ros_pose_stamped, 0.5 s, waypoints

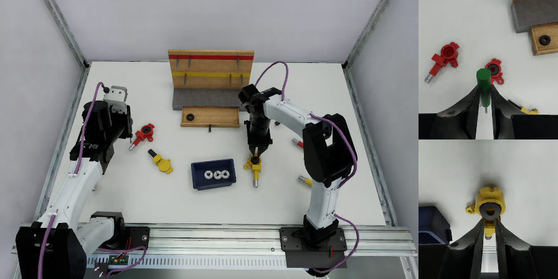R 278 -142 54, -2 0 -100, 2 -100 0, 13. L 330 279 175, 88 -13 -47, -15 -99 -1, 15. Camera -174 16 938, 50 0 -87, 1 -100 0
right_pose: {position: {x: 0.2783, y: -0.1420, z: 0.0543}, orientation: {x: 1.000, y: 0.008, z: -0.009, w: 0.001}}
right_gripper: {position: 0.0135}
left_pose: {position: {x: 0.3305, y: 0.2787, z: 0.1754}, orientation: {x: 0.854, y: -0.066, z: 0.515, w: 0.035}}
left_gripper: {position: 0.0146}

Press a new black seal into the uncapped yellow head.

right_pose: {position: {x: 0.2761, y: -0.1440, z: 0.0478}, orientation: {x: 0.999, y: -0.019, z: 0.026, w: 0.000}}
right_gripper: {position: 0.0370}
left_pose: {position: {x: 0.3305, y: 0.2784, z: 0.1754}, orientation: {x: 0.854, y: -0.066, z: 0.515, w: 0.035}}
left_gripper: {position: 0.0000}
